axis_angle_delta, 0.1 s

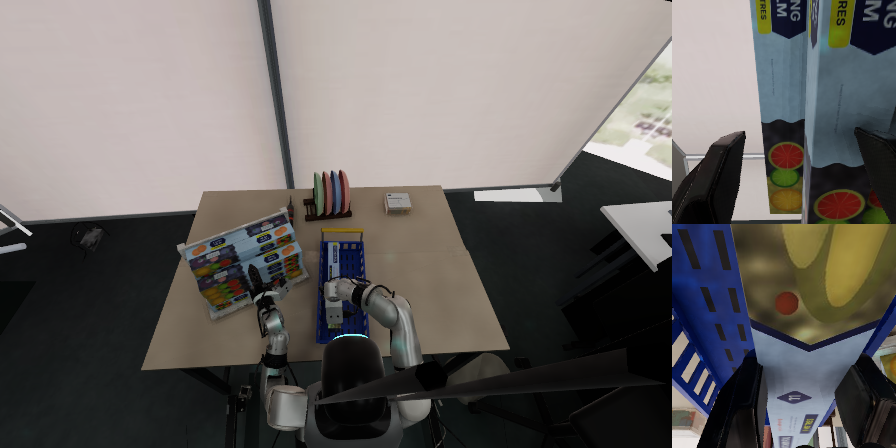R 336 28 106, 36 -3 -93, 2 100 -3, 33. L 368 275 201, 90 44 -1, -1 0 -100, 61. Camera -87 48 1020, 62 -3 -79, -3 -100 2

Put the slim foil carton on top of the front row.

right position: 0.0 0.4 3.9; rotation: 0.88 0.13 -0.46 1.1; gripper: 2.3
left position: 1.1 0.7 -0.1; rotation: -0.51 0.86 0.01 0.2; gripper: 6.2
